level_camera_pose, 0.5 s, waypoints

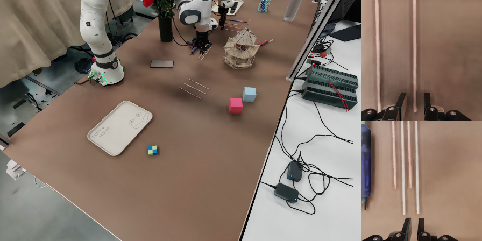R 123 793 1129, 4 99 9, 88 0 -48, 13. L 318 844 1526, 9 99 -3, -38 0 -93, 26. Camera 858, -2 81 58, 100 2 0
R531698532504599509588500452013 L579711631509599497462500407026

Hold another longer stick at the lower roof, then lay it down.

R531697532506599510588500452026 L579711632510599497462500407000
